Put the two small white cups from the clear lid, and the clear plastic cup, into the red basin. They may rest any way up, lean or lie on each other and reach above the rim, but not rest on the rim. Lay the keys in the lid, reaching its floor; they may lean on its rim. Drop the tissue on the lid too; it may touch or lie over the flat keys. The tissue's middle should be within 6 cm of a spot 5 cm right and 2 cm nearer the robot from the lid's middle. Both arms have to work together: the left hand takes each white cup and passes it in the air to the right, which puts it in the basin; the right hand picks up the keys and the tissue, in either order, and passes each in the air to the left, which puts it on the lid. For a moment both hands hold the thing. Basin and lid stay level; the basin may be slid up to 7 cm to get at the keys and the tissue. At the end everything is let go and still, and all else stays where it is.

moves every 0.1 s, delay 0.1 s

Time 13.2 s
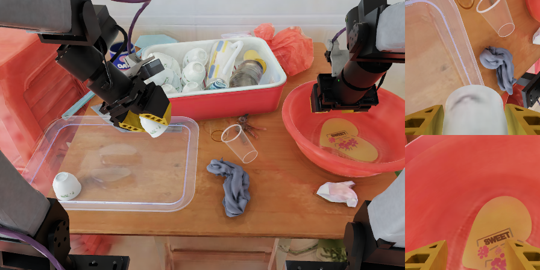C544 R568608380504589545600498494043 L480594358564577498572439466046

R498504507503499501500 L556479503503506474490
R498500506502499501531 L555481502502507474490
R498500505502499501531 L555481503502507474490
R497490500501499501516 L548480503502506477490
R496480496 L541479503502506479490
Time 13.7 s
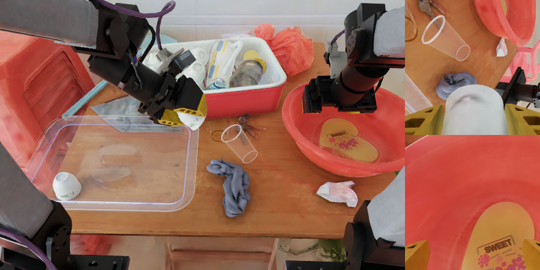C544 R568609381504588548600498495073 L497592359580560495553426458046

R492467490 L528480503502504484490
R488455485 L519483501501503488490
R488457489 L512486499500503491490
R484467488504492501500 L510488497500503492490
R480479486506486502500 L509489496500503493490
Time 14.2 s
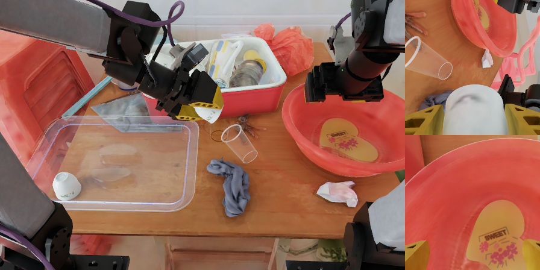C544 R566599379504586551600498496073 L504589361585552495545422457046

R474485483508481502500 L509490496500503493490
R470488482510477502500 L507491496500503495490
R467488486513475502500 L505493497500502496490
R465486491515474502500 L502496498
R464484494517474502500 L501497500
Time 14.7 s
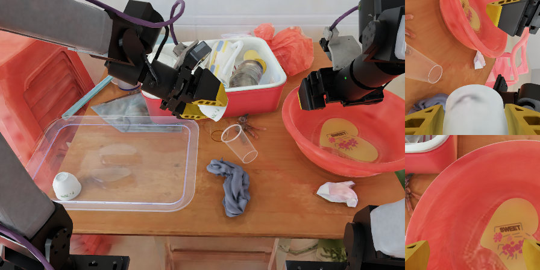C544 R559596372491581557599500516073 L506587360588547493539419456046

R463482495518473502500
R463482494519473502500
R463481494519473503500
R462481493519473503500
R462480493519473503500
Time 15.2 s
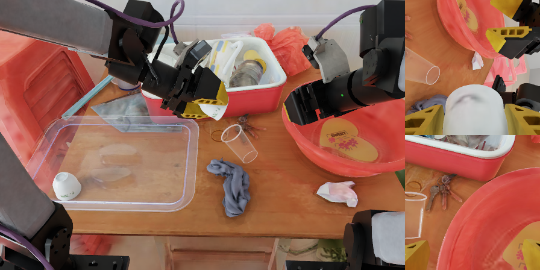C544 R548594368471570565590498544073 L506587360588546493539419456046

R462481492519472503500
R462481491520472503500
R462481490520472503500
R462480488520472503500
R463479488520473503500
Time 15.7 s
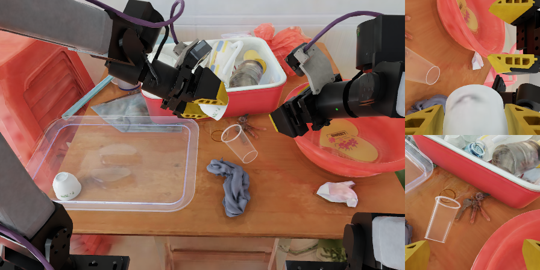C544 R537592365449558564574490567073 L506587360588546493539419456046

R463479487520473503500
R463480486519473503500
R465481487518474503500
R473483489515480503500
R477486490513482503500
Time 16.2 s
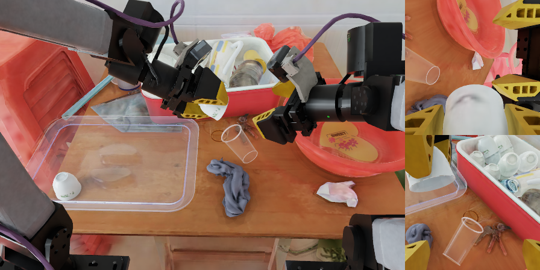C544 R525588361431545556552478582073 L506587360588546493539419456046

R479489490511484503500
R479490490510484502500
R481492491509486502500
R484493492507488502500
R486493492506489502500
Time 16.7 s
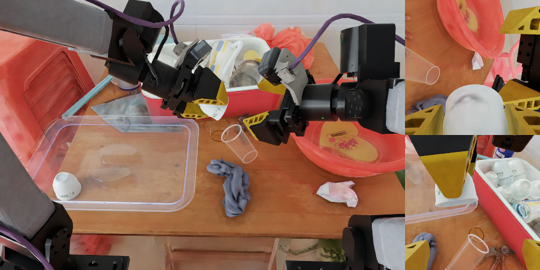C544 R520585359422538549540469586073 L506587360588546493539419456046

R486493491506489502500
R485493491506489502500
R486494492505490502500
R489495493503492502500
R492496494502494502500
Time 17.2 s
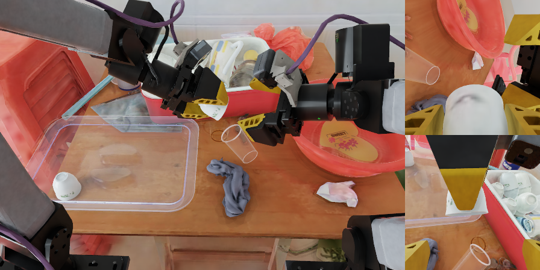C544 R517584357418535545532464588073 L506587360588546493539419456046

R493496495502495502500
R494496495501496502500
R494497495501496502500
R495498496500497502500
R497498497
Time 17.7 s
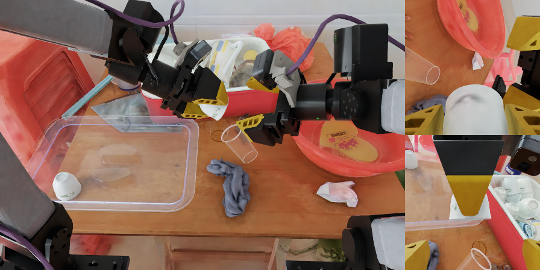C544 R515584357416534543530463588073 L506587360588546493539419456046

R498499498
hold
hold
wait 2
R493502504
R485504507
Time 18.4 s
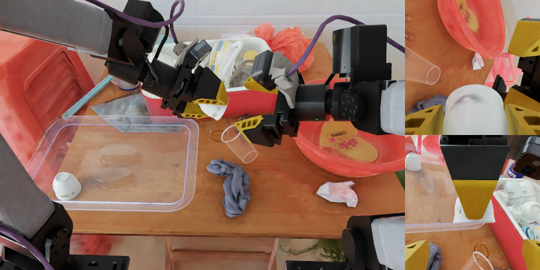C544 R514583356415533541528463588073 L506587360588546493539419456046

R477508512
R476511519500504499500
R479509522501506499500
R483506524502508499500
R487503522503508499500
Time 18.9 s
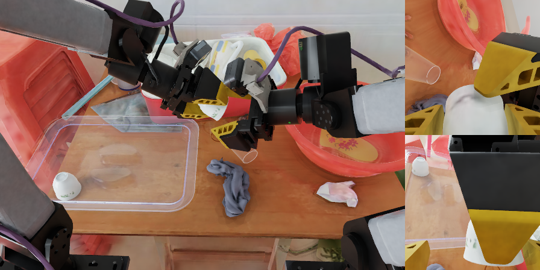C544 R504588357412533535523466591073 L506587360588546493539419456046

R490501521503508499500
R496498518503507500500
R500496516503507500500
R502495514503506500460
R502496512502505499460
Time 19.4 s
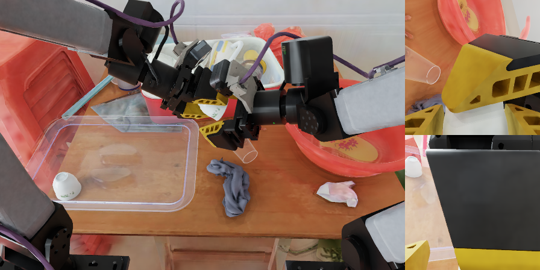C544 R500589360413533538526464590064 L506587359588546493539419456046

R502498509500504499478
R501499506499502500489 L500499504
R501499506499502500489 L500499504
R501499506499502500489 L500499503
R501498505 L501499503
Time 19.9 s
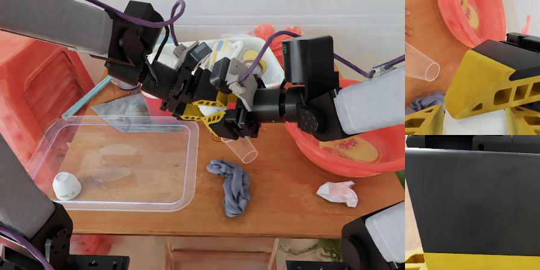C544 R500589361414532540527463589043 L506587359588547492540419458046

R501498505 L501498502
R501498504 L501499502502501499530
R501498503 L501499502502501499530
R501499502 L501499500501501500520
hold
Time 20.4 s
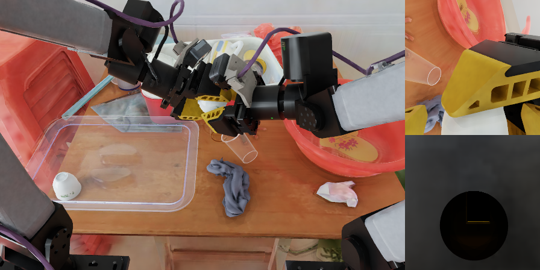C544 R500588363415533541529464589043 L506587360588546493539420454075

R500501498 L500501498
L500501498
R511505498 L490496499
R521509497 L480492499
R533512495499500497490 L468489498497499502500
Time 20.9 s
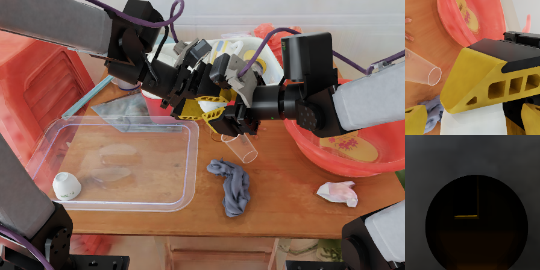C544 R501589363416533542530465588043 L505587360588547493539420453075

R538515489496499496490 L459488497497498503500
R539513484493499493490 L456493490495497509500
R538509482491498492490 L456499484494496515500
R538505483489498491490 L456507480492495519500
R538501484488499492490 L454514479492493522500
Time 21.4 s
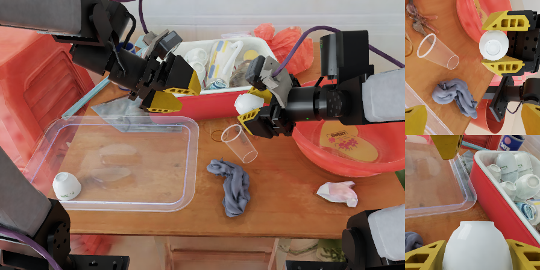C544 R519592365423543548536468587043 L491584361584554499547424455075

R537503482487499492490 L453518480491492524500
R536505479485499492490 L452520480491492525500
R535506479485499493490 L451522479490491525500
R536508480484499493490 L450523478490491525500
R537510480483500492490 L450524476489491525500
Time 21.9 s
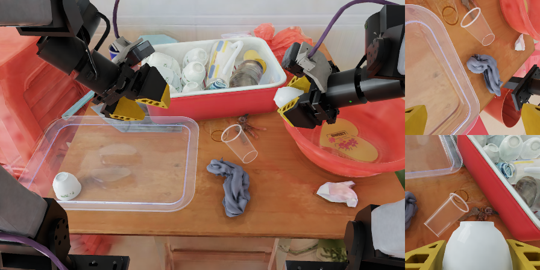C544 R538591366434558547540474588043 L476587358568573506569438463075

R537509481483501492490 L450525473488491525500
R537508481483501492490 L449527471487491525500
R537507481483502492490 L449527471487490525500
R537507482483502492490 L449526471488490525496
R537507482483502493490 L449524471488491525500
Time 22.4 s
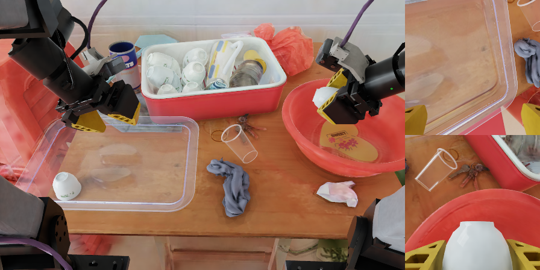C544 R556592366447573542544482588043 L459593354546588510587458474074

R534514482481503492490 L449523471488491525500
R531522482480505491490 L449523471488490525500
R518534482480505491490 L449523470488490525500
R510542483480506492490 L449522470488490525500
R503548486482506493490 L455519474489491522500
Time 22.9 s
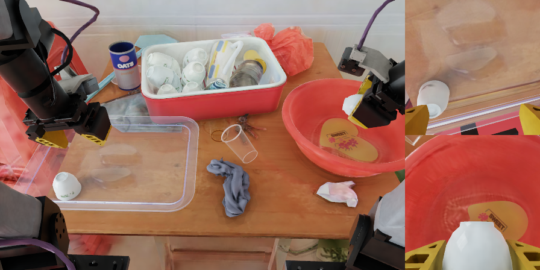C544 R571597364462587531549490587043 L443599349520598509597481487072

R499554488484506494490 L461516478490492519500
R497550491489504496490 L473511483492495514500
R499544494494503498490 L482508486494496509500
R499535496498502499490 L488507488495497506500
R498530497 L491507488495498505500
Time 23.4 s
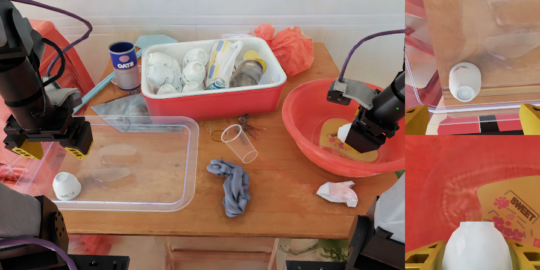C544 R572613361470593521553498585043 L435602345505600504600495494072

R497521496 L492506488495498504500
R496514496 L493506488495498504500
R494510494497500502515 L494504490496498503500
R493509492497500503515 L496503493497499502500
R492509490496500503511 L498501495
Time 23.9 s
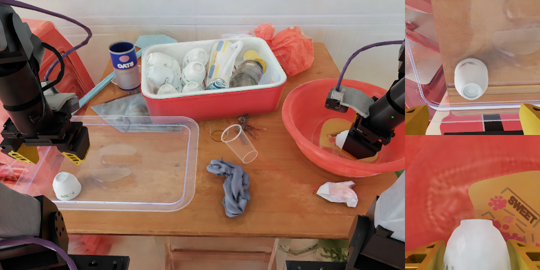C544 R573617363472593523554495584051 L433603343501600502600499495072

R492510490496500503500 L500501496
R493509491496500503500 L501500497
R494506494497500502500 L501500497
R496490497499502501500 L501500497
R498476498499504501500 L501500497
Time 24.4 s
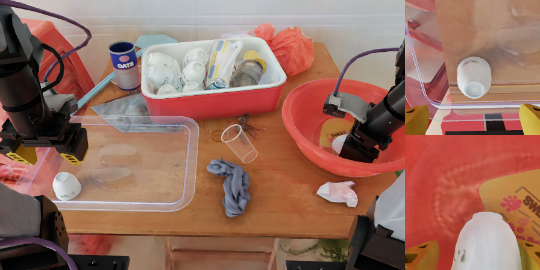C544 R572620361471594520554499584057 L432603343500600502600500495072

R497462499499507500500 L501500497
R497448500499509499500 L501500498
R496444500500509499500
R486449497498511499500
R476457493496513500500
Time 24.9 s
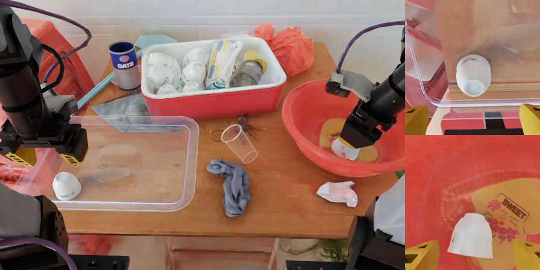C544 R571607363473593524561497579057 L433603342501600500600499495072

R465468492495513500500
R462475494496514499500
R462483497497515499500
R463489497497516498500
R464493498498517498505
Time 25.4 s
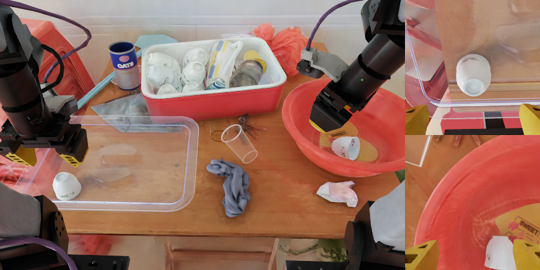C544 R554599362475594523568500574057 L433603342501600500600499495072

R465495500499517498505
R466494504501517497500
R467492508503517497500
R467495510504517497500
R470497512505517498500
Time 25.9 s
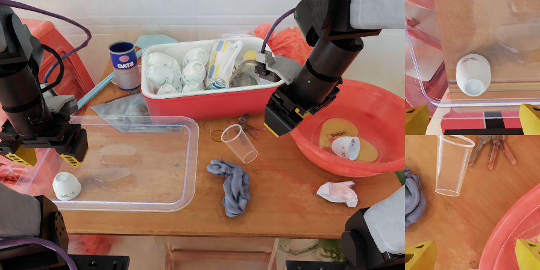C544 R536599359479596519576504565061 L433603342501600500600499495072

R481498514505515498500
R486502515505513498500
R488504515505512498500
R487504514505509499500
R488504512505508499500
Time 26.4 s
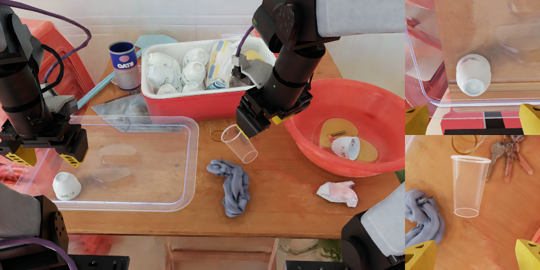C544 R526602359483596520583502556061 L433603342501600500600499495072

R493503512505507499500
R495503511505506499500
R497503510505506499500
R496503510505505499500
R496503510504504499500
